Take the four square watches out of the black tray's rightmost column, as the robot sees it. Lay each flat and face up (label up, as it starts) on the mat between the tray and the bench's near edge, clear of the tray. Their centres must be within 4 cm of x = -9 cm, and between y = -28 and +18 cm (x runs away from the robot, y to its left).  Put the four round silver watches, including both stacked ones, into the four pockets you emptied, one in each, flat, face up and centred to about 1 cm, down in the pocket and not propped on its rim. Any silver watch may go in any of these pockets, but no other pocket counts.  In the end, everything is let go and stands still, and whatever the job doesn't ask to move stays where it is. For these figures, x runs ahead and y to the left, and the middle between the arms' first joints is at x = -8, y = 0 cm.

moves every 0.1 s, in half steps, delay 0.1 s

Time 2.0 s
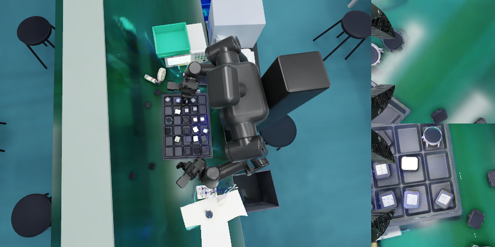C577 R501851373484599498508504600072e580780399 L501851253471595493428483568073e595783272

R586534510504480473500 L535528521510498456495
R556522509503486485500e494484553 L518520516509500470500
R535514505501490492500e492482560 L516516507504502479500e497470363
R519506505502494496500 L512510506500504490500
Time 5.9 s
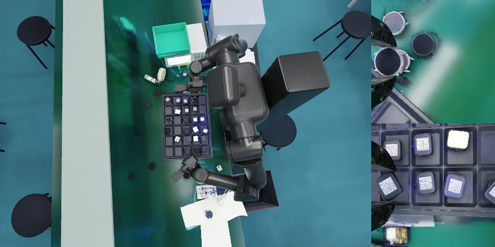C577 R519862381500600500496500600048e577772423 L510860262500600500433500574047e586777237

hold
hold
R521500501498502501490 L514500517500504500500
R544500503498504501490 L529500536498508501500
R581500504499508498490 L554502564500514500500
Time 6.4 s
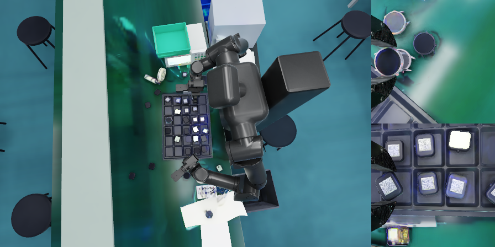C577 R522862381499600500496500600048e580769423 L511860264500600499434500575047e587777237

R602498502499512498490 L570502587502518499500e537492511
R628498502500514497490 L584502604502522499500e541490516
R639496503500514497490 L591500609502524499500
R621520497499510496490 L595500614503524497500
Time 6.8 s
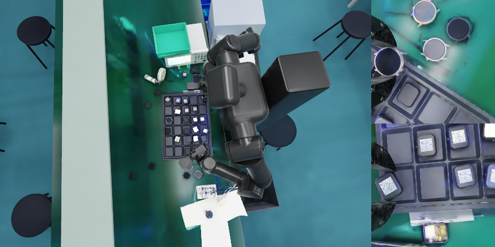C577 R541862383498600501505499600048e595757424 L525860281499600499445501584047e594776240

R596544497498508494490 L593500615503524497500
R550550498 L593500615503524497500
R521544501 L594500617503524497500
R499528498 L594500617502524499500
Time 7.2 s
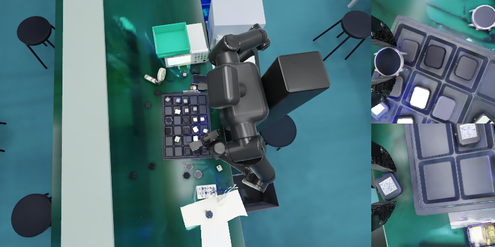C577 R556869383501600500509500600048e603749422 L542860302499600499460500592047e602775248

R499514498 L594500617502524499500e542494571
R497504497498500501514 L577526592502520496500e532496564
R499502498500500500510 L564550569502514496500
R499502498500500500508 L534556529499508498500
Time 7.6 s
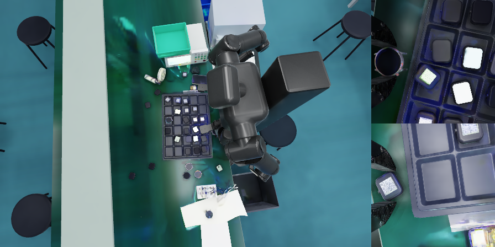C577 R556872383500600500509500600052e602751422 L557863322499600500474499597047e608775259

L514548511
L497530497499500498507
L500514497
L500506500500500500514
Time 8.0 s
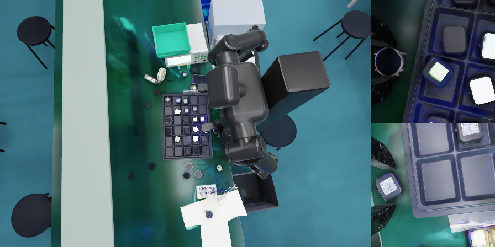C577 R556872383500600500509500600057e602751422 L560871325500600500476500597047e607776262

L500502500500500500510
L500498497498500501514
L500494497498500501508
L502478499499500498507
